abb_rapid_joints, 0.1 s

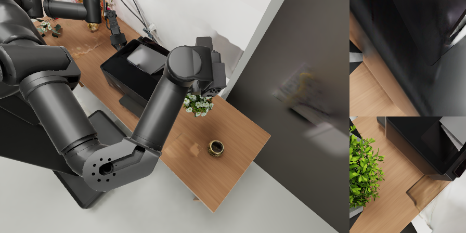R joints 32 -71 -46 -122 -5 61 85, 347 -477 309, 21 24 -95, 75 -66 0, 83. L joints -38 36 -58 -91 -6 10 -76, 367 51 78, -28 -51 -81, -88 47 1, 0. Camera 12 -648 863, 33 27 -90, 69 -72 4
T_ROB_R: MoveAbsJ [31.9,-71.4,-45.5,-121.8,-4.8,61.4,85.0], vmax, fine, tool0;
T_ROB_R: g_MoveTo 82.8;
T_ROB_L: MoveAbsJ [-37.6,35.8,-58.0,-91.5,-5.7,10.4,-75.7], vmax, fine, tool0;
T_ROB_L: g_MoveTo 0.0;

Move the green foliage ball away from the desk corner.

T_ROB_R: MoveAbsJ [32.0,-71.5,-45.4,-122.0,-4.9,61.5,84.9], vmax, fine, tool0;
T_ROB_R: g_MoveTo 72.6;
T_ROB_L: MoveAbsJ [-37.6,35.1,-58.0,-91.5,-5.6,10.2,-75.4], vmax, fine, tool0;
